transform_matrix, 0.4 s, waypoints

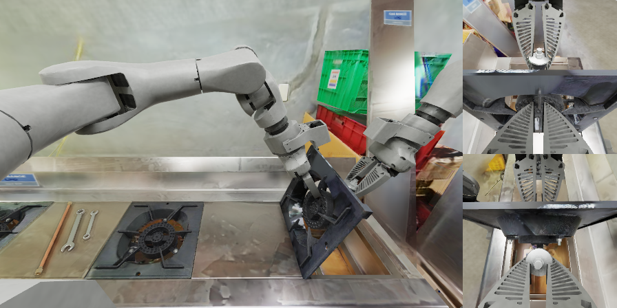R 197 -323 187, -1 45 -89, 100 0 -1, 31. L 197 -219 183, 0 -55 -84, -100 0 0, 16. Base. Camera -220 23 553, 86 0 -50, 0 -100 0
right matrix: 0.000 1.000 -0.008 0.197 0.893 0.004 0.450 -0.323 0.450 -0.007 -0.893 0.187; gripper: 0.031
left matrix: 0.002 -1.000 0.002 0.197 -0.836 -0.003 -0.548 -0.219 0.548 0.000 -0.836 0.183; gripper: 0.016
base: 0.000 0.000 0.000

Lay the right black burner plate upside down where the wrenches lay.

right matrix: -0.002 1.000 -0.005 0.197 0.890 0.004 0.456 -0.314 0.456 -0.004 -0.890 0.190; gripper: 0.000
left matrix: 0.003 -1.000 0.001 0.196 -0.869 -0.003 -0.494 -0.215 0.494 0.001 -0.869 0.180; gripper: 0.002
base: 0.000 0.000 -0.001
